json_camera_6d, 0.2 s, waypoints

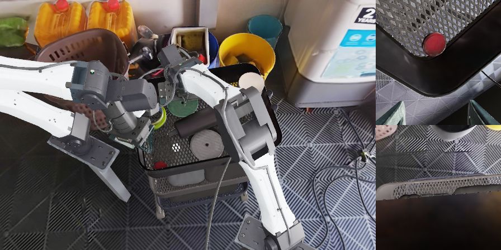R -20 -97 1012, -4 13 99, 99 -13 6, 98. L -124 54 805, 27 63 73, 86 18 -48, 55. Camera 885, 0 -43 -90
{"right": {"position": [-0.020, -0.097, 1.012], "rotation": [-0.134, -0.983, 0.122, 0.990, -0.128, 0.058], "gripper": 0.098}, "left": {"position": [-0.124, 0.054, 0.805], "rotation": [0.436, -0.754, 0.491, 0.857, 0.182, -0.482], "gripper": 0.055}}

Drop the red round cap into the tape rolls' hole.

{"right": {"position": [-0.020, -0.100, 1.011], "rotation": [-0.146, -0.983, 0.113, 0.989, -0.140, 0.057], "gripper": 0.098}, "left": {"position": [-0.124, 0.054, 0.805], "rotation": [0.436, -0.755, 0.491, 0.857, 0.181, -0.483], "gripper": 0.054}}
